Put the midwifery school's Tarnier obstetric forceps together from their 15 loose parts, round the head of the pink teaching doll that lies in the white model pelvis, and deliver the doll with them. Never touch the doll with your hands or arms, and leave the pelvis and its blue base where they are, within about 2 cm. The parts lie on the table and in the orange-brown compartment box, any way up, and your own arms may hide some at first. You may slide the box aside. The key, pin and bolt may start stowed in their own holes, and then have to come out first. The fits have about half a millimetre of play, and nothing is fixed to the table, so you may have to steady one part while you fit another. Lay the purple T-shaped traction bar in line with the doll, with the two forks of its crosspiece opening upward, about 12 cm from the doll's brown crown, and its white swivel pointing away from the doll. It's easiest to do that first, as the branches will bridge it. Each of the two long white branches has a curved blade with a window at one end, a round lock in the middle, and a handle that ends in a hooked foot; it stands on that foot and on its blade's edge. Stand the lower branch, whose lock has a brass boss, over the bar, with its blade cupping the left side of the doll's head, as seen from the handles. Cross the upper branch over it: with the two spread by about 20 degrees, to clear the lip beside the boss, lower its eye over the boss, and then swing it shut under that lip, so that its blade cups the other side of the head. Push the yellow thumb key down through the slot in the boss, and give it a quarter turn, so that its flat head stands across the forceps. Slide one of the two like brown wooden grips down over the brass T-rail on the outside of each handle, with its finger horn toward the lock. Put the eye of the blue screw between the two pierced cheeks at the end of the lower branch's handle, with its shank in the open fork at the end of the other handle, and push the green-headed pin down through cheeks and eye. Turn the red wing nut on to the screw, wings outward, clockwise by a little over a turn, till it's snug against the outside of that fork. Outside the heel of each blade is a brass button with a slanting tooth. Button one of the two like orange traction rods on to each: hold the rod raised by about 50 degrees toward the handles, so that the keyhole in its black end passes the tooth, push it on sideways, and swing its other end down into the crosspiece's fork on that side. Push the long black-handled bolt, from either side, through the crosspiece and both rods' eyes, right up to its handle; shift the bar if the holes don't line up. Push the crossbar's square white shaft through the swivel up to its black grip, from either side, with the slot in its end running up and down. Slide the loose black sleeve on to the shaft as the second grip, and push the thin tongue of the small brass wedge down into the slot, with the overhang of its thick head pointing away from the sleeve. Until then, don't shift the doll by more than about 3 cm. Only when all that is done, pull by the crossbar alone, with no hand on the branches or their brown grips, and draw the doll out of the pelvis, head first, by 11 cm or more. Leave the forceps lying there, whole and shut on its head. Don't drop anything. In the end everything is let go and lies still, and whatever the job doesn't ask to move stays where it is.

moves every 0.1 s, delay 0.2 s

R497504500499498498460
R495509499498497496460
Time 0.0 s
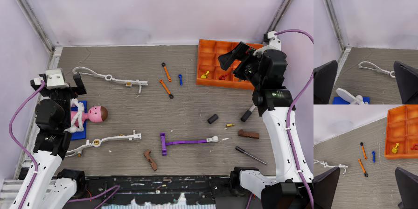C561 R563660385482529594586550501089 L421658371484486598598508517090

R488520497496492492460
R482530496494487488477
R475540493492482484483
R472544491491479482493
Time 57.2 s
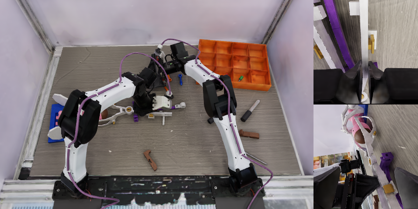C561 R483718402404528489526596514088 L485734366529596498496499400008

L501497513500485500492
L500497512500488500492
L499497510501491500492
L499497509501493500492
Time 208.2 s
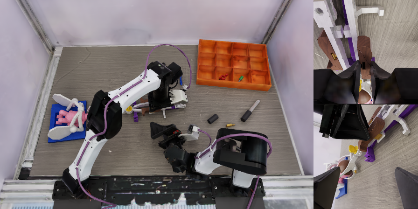C561 R501719348478515596552586499089 L494727368502600500512500401016

L500501500
L501502500
hold
hold
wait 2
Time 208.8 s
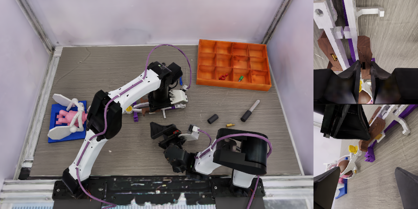C561 R501719348478515596552586499089 L495727368502600500512500401016

L500501500
L500502500
hold
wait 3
L500502500
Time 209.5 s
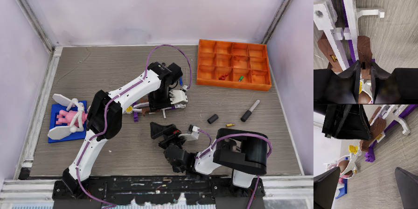C561 R501719348478515596552586499089 L495728368502600500512500401016

L500505500
L500507500
L500508500
L501505500
L500503500
L500503500
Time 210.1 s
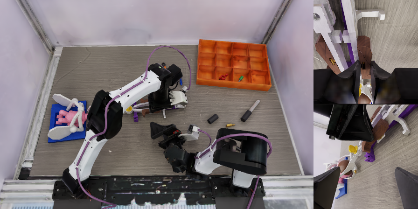C561 R501719348478515596552586499089 L494729368501600500512500401016

L500503500
L500500500
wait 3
L500500500500500500514
L500500500500500500507
L500500500500500500506
hold
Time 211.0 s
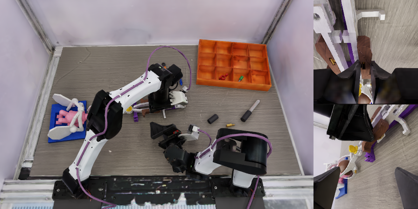C561 R501718348478515596552586499089 L495729368501600500512500401025

hold
hold
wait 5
R500500500500500500460 L500497500
R500500500500500500460 L500494500
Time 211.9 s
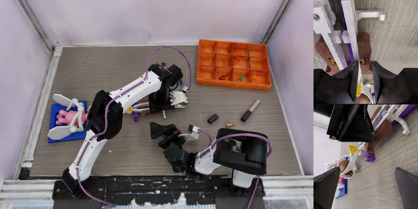C561 R501718348478515596552586499089 L495729368501600500512500401023

R499493500500500500460 L493486503500496499500
R499486500500500500481 L486477507501492499500
R499486500500500500486 L488478507501493499500
R500488500 L490478507501494498500
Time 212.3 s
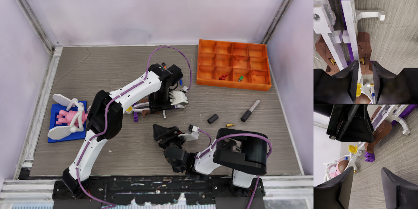C561 R500718348478515596553585499036 L494729368501600500513500401023

R501496500 L494480506502496498500
R502501500 L497482503502497498500
L498483503502497498500
L499483503502498497500
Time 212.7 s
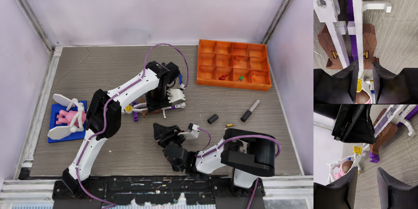C561 R500715348478515596552585499032 L492728369500600499516499401023

R501498500 L499484503502498497500
R500497500 L499487502502498498500
L499489502
L501493501
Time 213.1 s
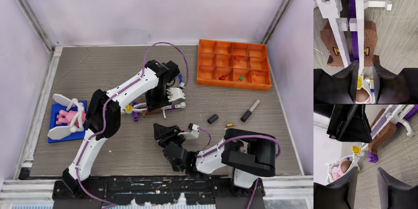C561 R500715348478515596552585499032 L492726369501600500517500402023

L501498500
hold
L500503499
L500503500
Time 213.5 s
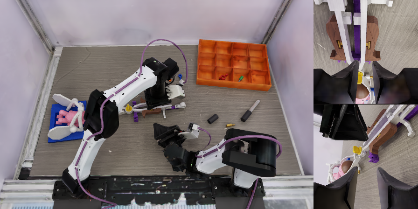C561 R500715348478515596552585499032 L492723370502600502519501402023

L500503500
L500503500
L500503500
L500502499
L500502499
L500502499
L500502499
L500502499
L500502499
L500502499
L500502499
R500494509500500494500 L487496504500494499500
R499488518500500488500 L475489509501487499500
R497486520500500487500 L472487511501486498500
R499492527499499482500 L467477514504482497500
R501505530497497475500 L466473513505480496500
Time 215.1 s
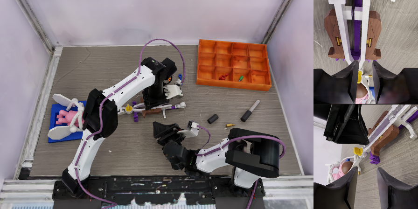C561 R499710351480514597554584499032 L487723372502600500526500404023

R502512527497497475500 L472476508504483497500
R503512529496496474500 L470477508504482497500
R504514530495495473500 L467479508503480497500
R505515527495496476500 L472484504502483498500
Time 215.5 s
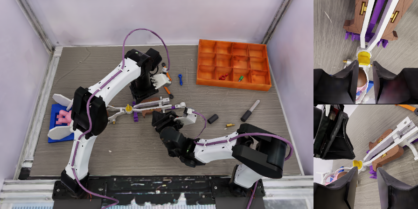C561 R499708360483518597567574498032 L477716376504600505543503410023

R509517532494495474500 L468481504503481498500
R511520532493494473500 L466479502503480497500
R510519529494495476500 L472482501502483498500
R512519531494494476500 L469480501503482497500
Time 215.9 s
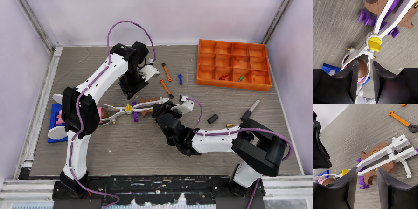C561 R502710370486525596580559496032 L468712378505600507559503419023

R513522530493493476500 L469481500503481497500
R514520529493493478500 L472484498502483498500
R519521532493494479500 L471483498503482498500
R519523531492493479500 L472483497503482498500
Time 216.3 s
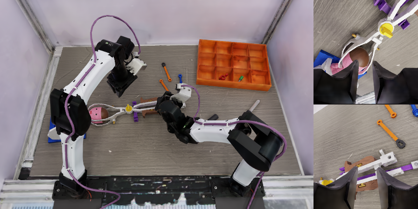C561 R505713379489531594589545496032 L459708379506599510571503430023

R519524532492492479500 L472485495503483498500
R522526532492492480500 L471484496503482498500
R524527531492491480500 L472485495503482498500
R525528531492491481500 L473485495503482498500
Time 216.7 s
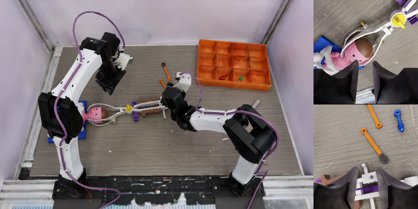C561 R512718390493540591596526496032 L449702378506599514584503445023

R518522523493492485500 L480490495502487498500
R519521522494492487500 L480490494502487498500
R521521522494492487500 L479490494502486498500
R526524528493492486500 L476489492502484498500
